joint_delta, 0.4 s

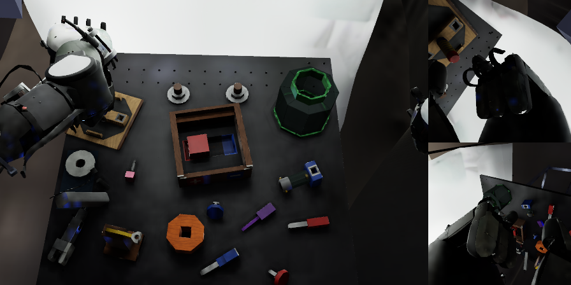R joints 25 -26 39 -21 -54 -62, 382 -293 207, -7 42 -91, -99 -16 0, 42, tips 40 104 67, 42 36 74, 23 74 2, 36 73 -13, 47 71 -29. L joints 14 -83 91 64 51 -6, 587 179 84, 8 -19 -98, 93 38 0, 38, tips 35 -102 77, 32 -37 80, 25 -73 17, 41 -70 5, 56 -67 -8. Camera 165 -14 701, 46 -1 -89, -2 -100 0

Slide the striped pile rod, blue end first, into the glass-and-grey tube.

R500500500500500500497t500500500i500500500 L512474526507516488497t500500500i500500500
